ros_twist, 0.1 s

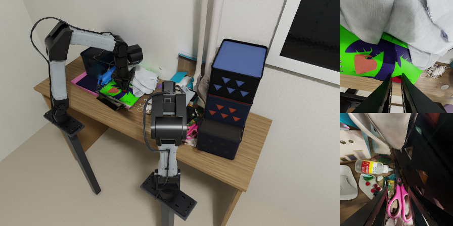R 334 -191 84, 70 -23 -68, -12 -97 21, 40. L 294 177 74, -3 0 -100, 39 -92 -1, 20. Camera -321 -546 869, 56 40 -73, 59 -81 1

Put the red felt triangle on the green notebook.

right_twist: {linear: {x: 0.001, y: 0.001, z: -0.006}, angular: {x: 0.01, y: 0.04, z: 0.02}}
right_gripper: {position: 0.038}
left_twist: {linear: {x: 0.004, y: 0.032, z: -0.086}, angular: {x: 0.00, y: 0.03, z: -0.04}}
left_gripper: {position: 0.002}
